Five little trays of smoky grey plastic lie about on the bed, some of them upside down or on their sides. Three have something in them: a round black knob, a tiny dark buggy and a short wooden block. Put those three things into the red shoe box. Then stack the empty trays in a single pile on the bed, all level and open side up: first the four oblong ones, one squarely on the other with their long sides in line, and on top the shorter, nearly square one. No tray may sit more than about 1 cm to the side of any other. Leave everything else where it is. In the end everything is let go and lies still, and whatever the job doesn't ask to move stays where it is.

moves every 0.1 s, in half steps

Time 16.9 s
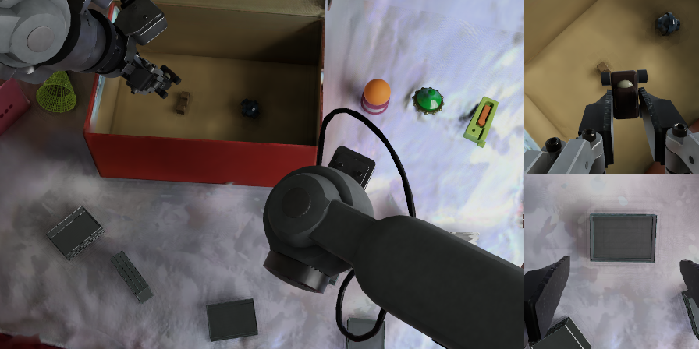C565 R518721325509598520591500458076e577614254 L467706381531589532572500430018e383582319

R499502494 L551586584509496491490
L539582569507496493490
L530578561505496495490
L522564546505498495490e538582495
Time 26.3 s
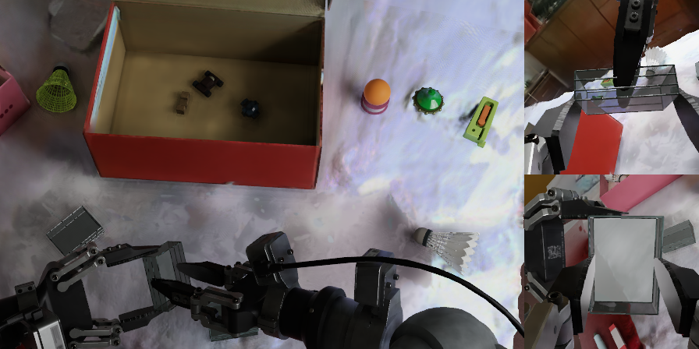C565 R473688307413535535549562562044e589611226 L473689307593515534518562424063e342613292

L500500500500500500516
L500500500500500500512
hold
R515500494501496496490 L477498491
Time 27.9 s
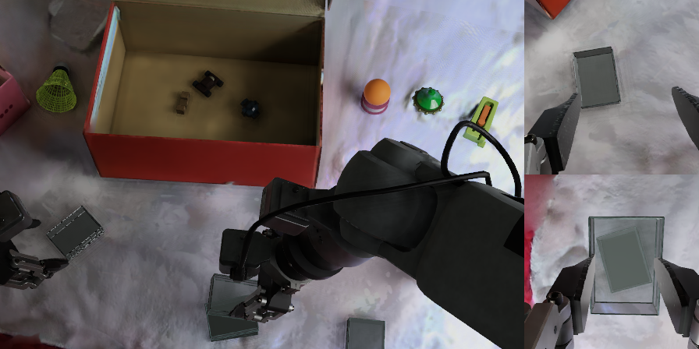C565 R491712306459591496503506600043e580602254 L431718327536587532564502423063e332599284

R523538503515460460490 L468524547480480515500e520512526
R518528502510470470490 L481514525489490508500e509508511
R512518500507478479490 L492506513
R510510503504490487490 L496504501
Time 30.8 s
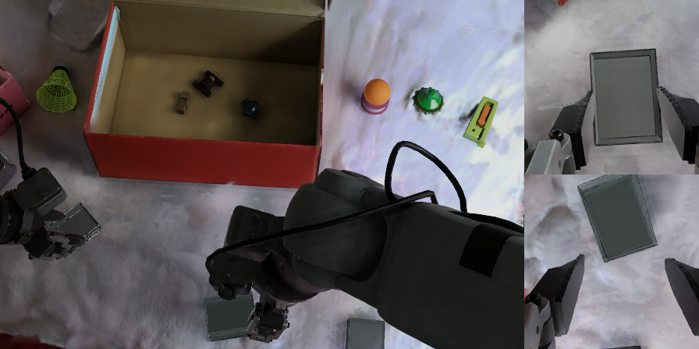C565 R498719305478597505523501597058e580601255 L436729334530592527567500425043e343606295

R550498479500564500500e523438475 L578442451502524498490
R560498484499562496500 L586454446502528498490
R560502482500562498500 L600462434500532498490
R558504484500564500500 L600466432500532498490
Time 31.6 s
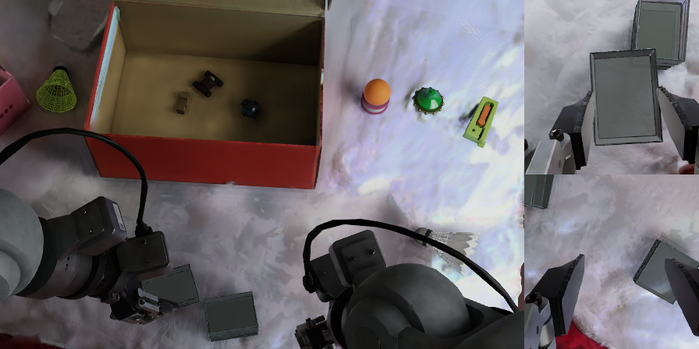C565 R521720300493598520594499535058e589596237 L473715309539591512530500404043e362605309

R550506483498564500500 L565480457502522500490
R548506484498562500500 L544486470500516500490
R537504489500546500500 L518494485500508500490e537470521
R527504488500532500500 L508496499e531458520
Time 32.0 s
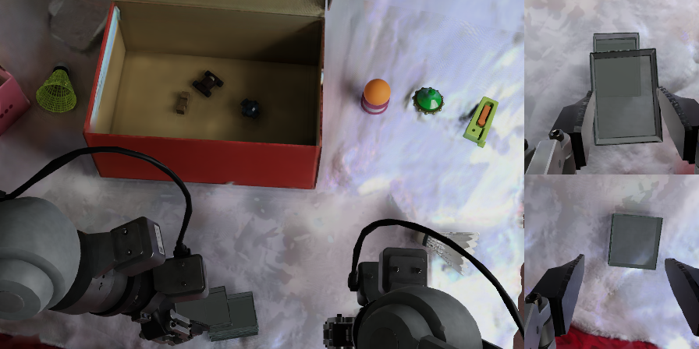C565 R531721298501598521600499497058e590598231 L481713304541591508521500402043e371602315

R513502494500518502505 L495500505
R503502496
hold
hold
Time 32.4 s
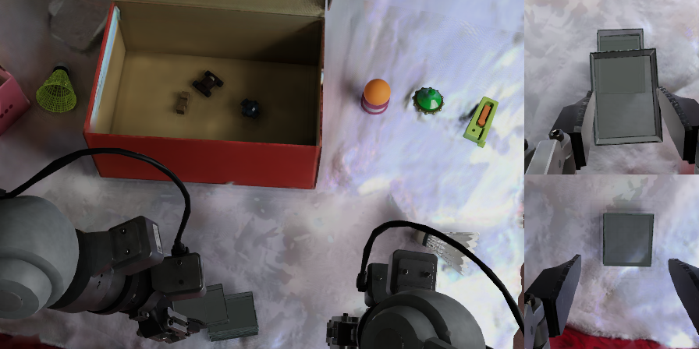C565 R532721298502598521600500492062e590598230 L480713304540591509520501402043e374599316

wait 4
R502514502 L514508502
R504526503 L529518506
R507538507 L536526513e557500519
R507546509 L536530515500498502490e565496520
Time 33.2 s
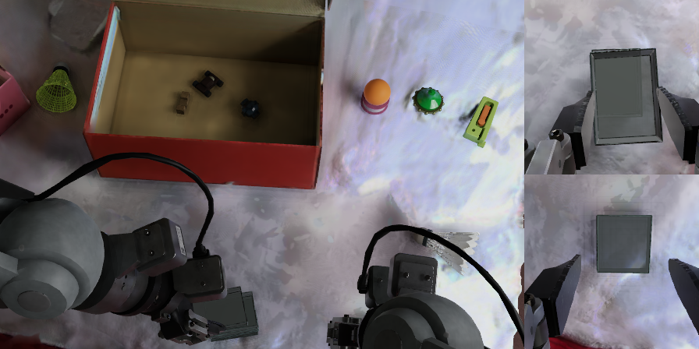C565 R532726299501598521600501491062e589600232 L487716304541591508520499402043e380600318

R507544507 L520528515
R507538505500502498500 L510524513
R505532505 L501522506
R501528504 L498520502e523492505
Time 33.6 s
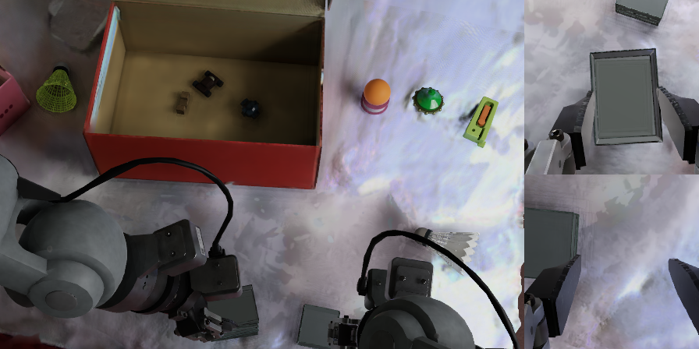C565 R533733300502598521600500490062e588603236 L489720306540591508521500402043e386601319

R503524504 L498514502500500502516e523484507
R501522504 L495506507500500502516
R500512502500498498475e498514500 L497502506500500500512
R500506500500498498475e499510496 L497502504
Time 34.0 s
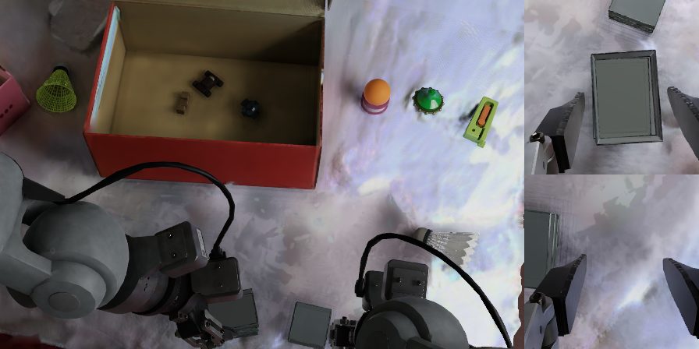C565 R533737301502598521600500491048e587605237 L489721306540591508520500402057e387599320

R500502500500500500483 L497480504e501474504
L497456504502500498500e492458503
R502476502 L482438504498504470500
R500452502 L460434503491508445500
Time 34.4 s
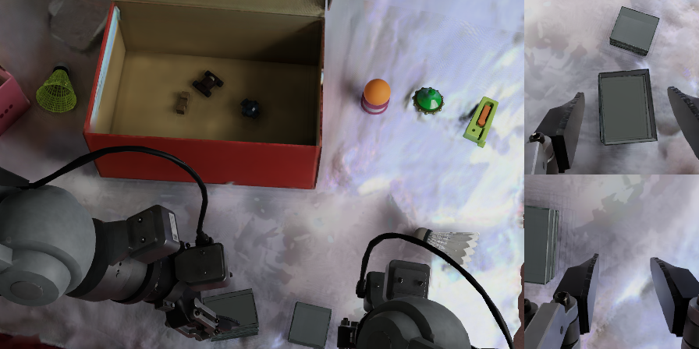C565 R534734300502598521600500490038e588605235 L489711307555583505517495402057e378594317

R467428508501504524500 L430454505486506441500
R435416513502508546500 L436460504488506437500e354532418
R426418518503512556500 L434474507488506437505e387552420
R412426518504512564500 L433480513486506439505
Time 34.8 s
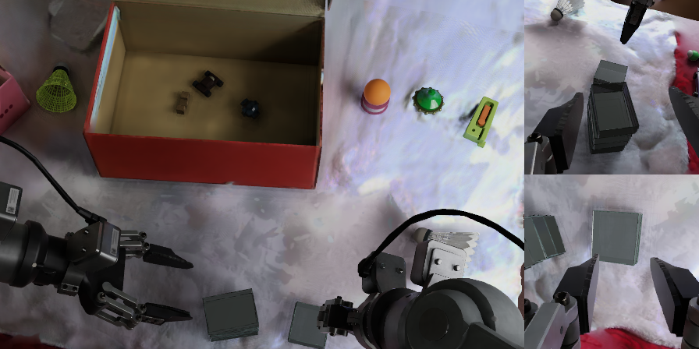C565 R518718302469592522592535485038e591599225 L478700306588547493503480402060e351600303

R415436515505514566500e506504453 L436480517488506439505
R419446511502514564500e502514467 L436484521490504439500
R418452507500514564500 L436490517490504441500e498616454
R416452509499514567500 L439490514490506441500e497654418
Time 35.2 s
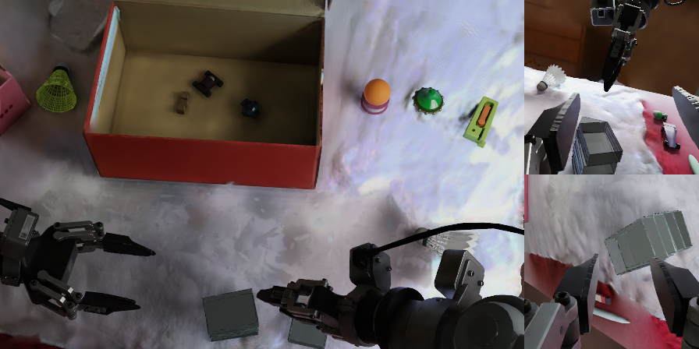C565 R499704305431565530562576478038e591602220 L466692307599500484484474405063e348618295

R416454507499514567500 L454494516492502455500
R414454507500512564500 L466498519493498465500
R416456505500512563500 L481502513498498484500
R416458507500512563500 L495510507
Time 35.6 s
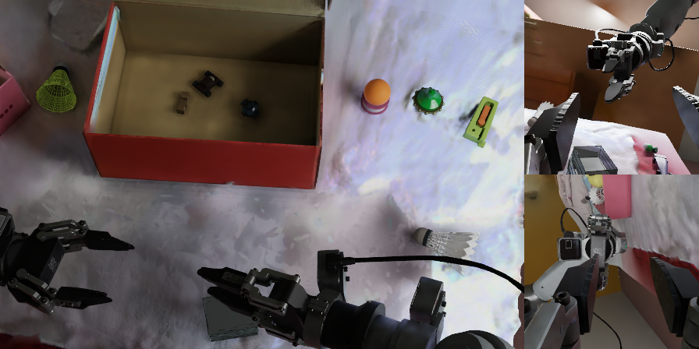C565 R481692307411524538516596476038e589611225 L461691309596479483478475406063e350635285

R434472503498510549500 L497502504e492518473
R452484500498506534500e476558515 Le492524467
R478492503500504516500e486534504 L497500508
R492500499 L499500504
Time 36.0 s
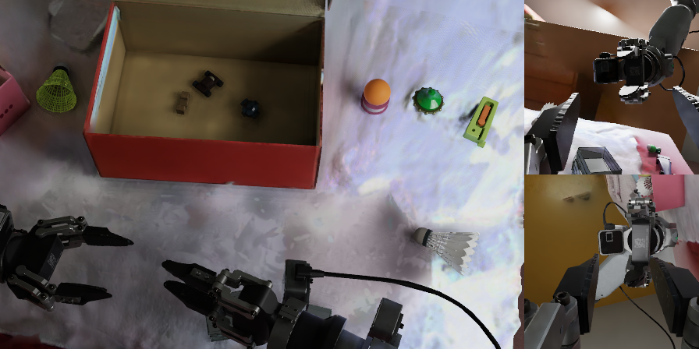C565 R473688308409506542495597475038e585620228 L461691309597479484479475405063e349637282

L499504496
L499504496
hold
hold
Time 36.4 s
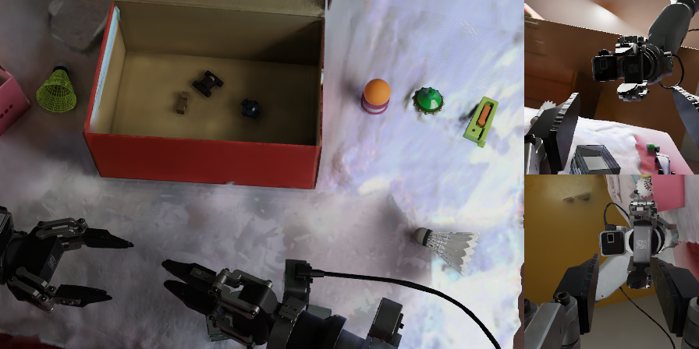C565 R473688308409506542495597475038e585620228 L461691309597480484479475406063e349637282

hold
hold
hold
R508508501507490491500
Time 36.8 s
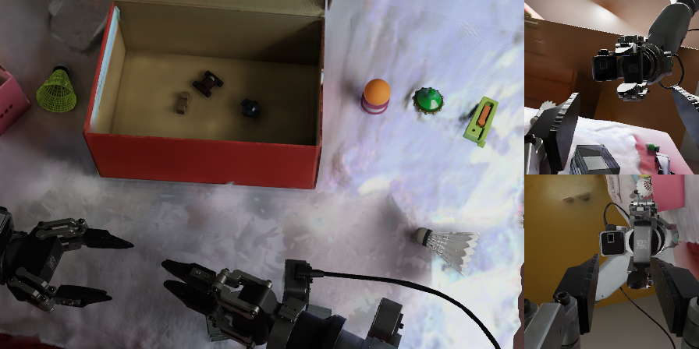C565 R473689307409507541496597476038e585620229 L461691309597480484479475406063e349637282

R516514500512480482500
R531522506519470473500
R535526503524464467500
R541528509527462462506
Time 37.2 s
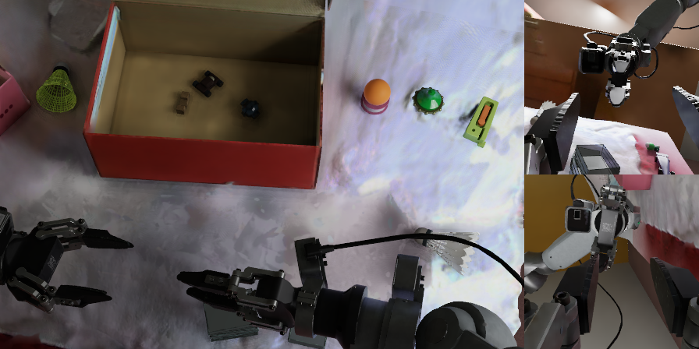C565 R478694306405522521521597491039e585616233 L461691309597480484479475406063e349637282

R541528507527458460506
R541528509527456460508e493460557
R542528511529458462505e492454562
R543530506529458460506
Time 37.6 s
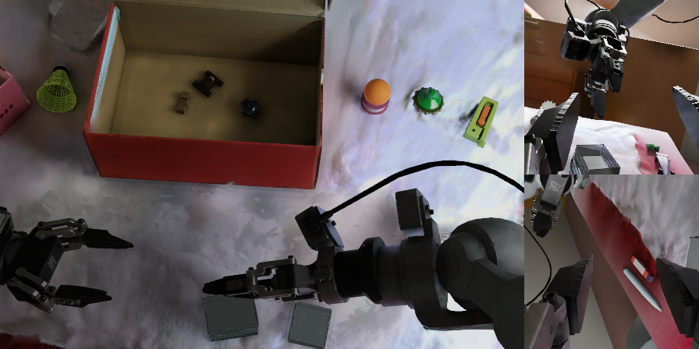C565 R487701306412548498546586522047e584608243 L461691309597480484479475406063e349637282

R543530504527456460500
R539526505527456460505
R541526505527456460500e483442555
R538526501527456460505e479436555
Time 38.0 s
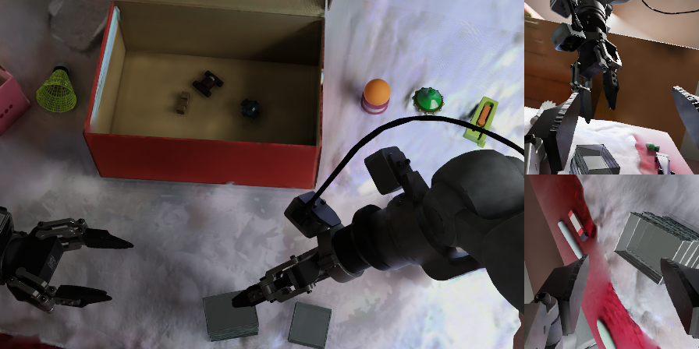C565 R496708306433573485556563554053e582599252 L461691309597480484479475406063e349637282

R540528501527456460500
R540526499527456460506
R538528499527456460500
R536526497525454460506e468442549
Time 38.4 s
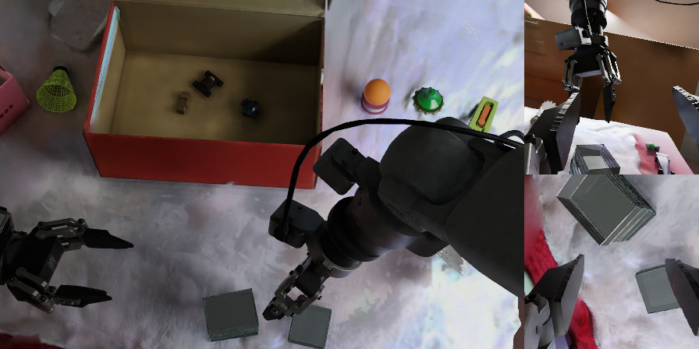C565 R505715306463592485549532581059e578590260 L461691309597480484479475406063e349637282

R538526497525454460500e461438554
R540524497525458462505
R535524493522460465500
R525520493516468472500e461464541
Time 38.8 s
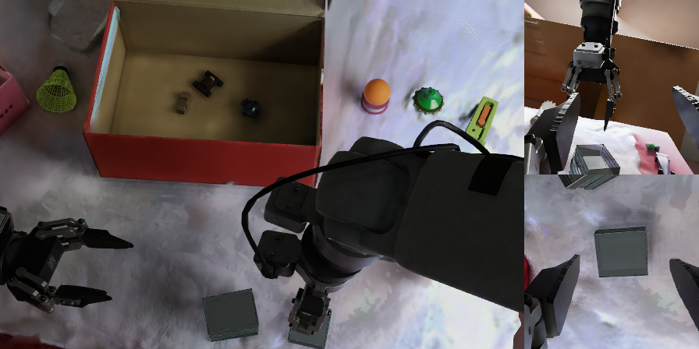C565 R512720306492600496528506596064e571582268 L461691309597480484479475406063e349637282

R518514496513474478500e457462542
R516506496506486487500
R507502495501496496500
R506500501
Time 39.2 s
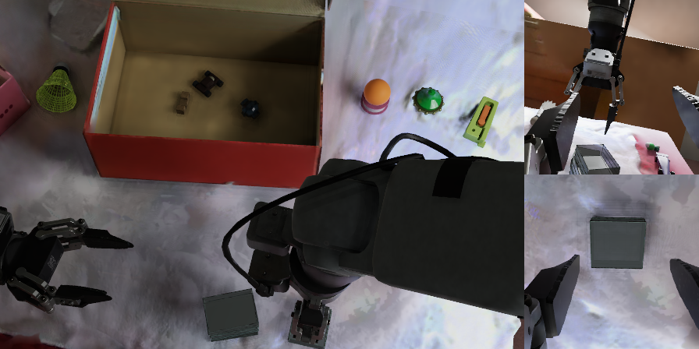C565 R514722306499600500520500598064e567578273 L461691309597480484479475406063e349637282

R504498501
R504498501
R504498501
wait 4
R502518498 L500498500488500502500
R501536494 L500498500476500505500
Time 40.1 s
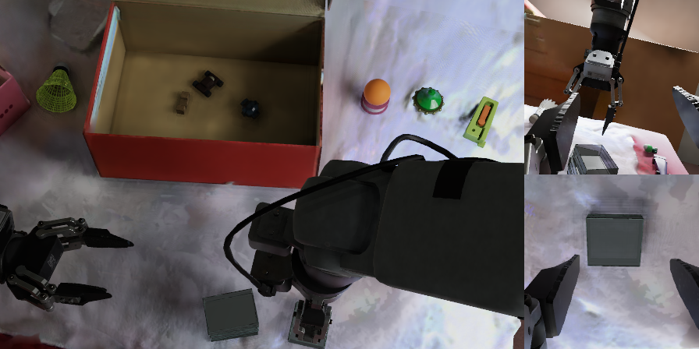C565 R515724306500600501520499598064e566579273 L461691309597480485479469407063e348637281

R499550490498502500500e473518528 L499498496459500509500
R497554490e464516535 L499496494447500511500e472492473
R503546496 L499492492443502512500e468488470
R503538494 L501488494441500512500
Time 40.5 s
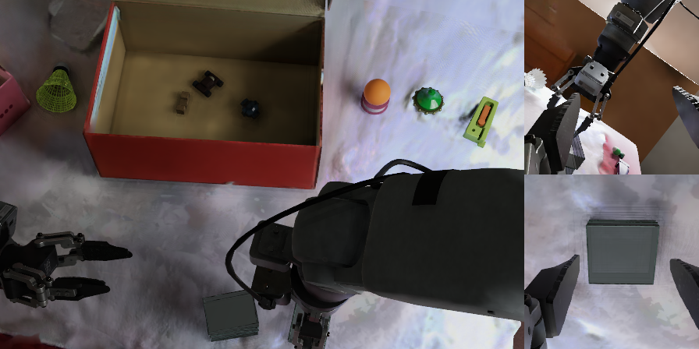C565 R515733305500600500521500598064e562582278 L460691309599485492484434427063e343634277

R498532498 L501488496441500512500
R496530499e469504526 L501490490441502512500
R496518499500500500477e465492527 L501490492441502512500
R504506499500500498477 L501488492441500512500
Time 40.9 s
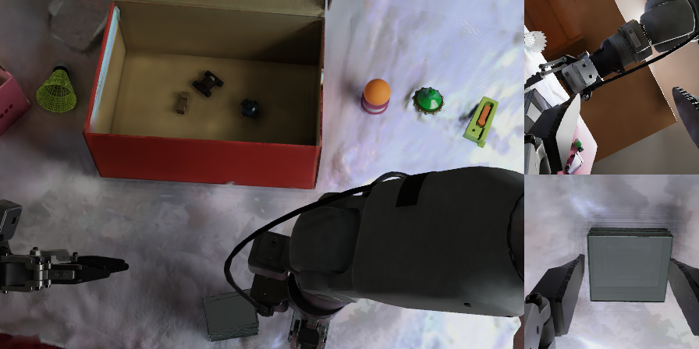C565 R515737304500600500521500598054e558584281 L460690309600493498492407464063e337628275

R503500504502500500484 L503490492441500512500e473474481
R498500502502500500492 L503490490441502512500e475476481
R498476500500500500492e481466511 L501488494443500512500
R498454500500500502492e483444506 L499488496447500511500
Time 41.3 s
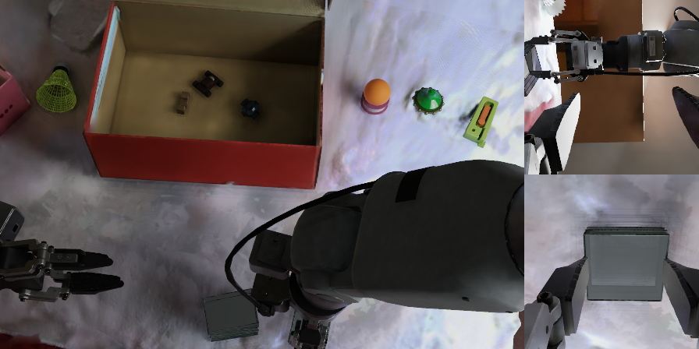C565 R515734304499600500522500598050e558580280 L460689307600502499502400508063e333623273

R479424509503502522490 L501488496461502507500
R460408503504506544490 L503492496472502506500
R454406506508508558490 L502496498486500504500
R444410503506510564490 L502496498
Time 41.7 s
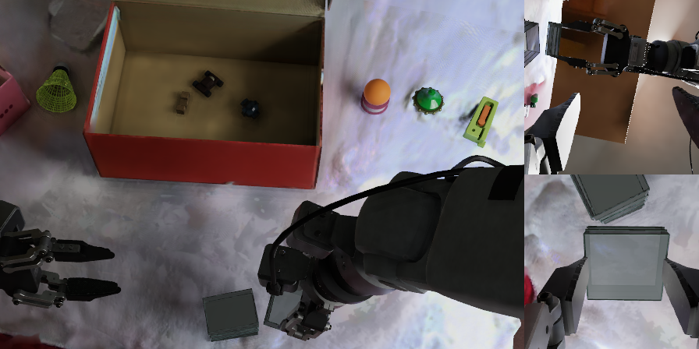C565 R505716305466594504525505597050e569571268 L460688307600506498506403525063e331619273

R444418503505510566490e587534398
R442422508507510566490e575556407 Le504490514
R445432509507512568490 Le504490516
R440436506507512568490
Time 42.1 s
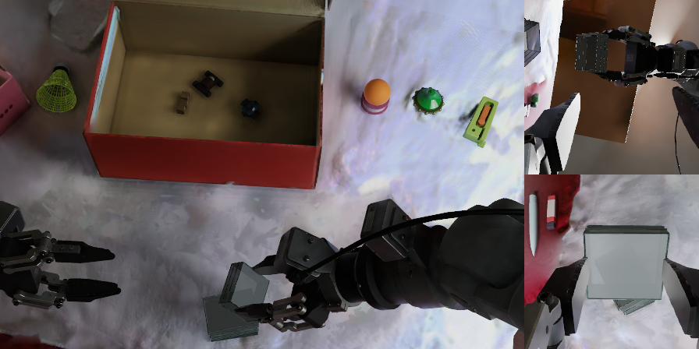C565 R492699306425565511526514596050e582582252 L460688307600506498506403525063e332618274

R444448505505512566490
R440454504505510566490
R438470504504510564490e495622491
R434480503504510564490e483644490
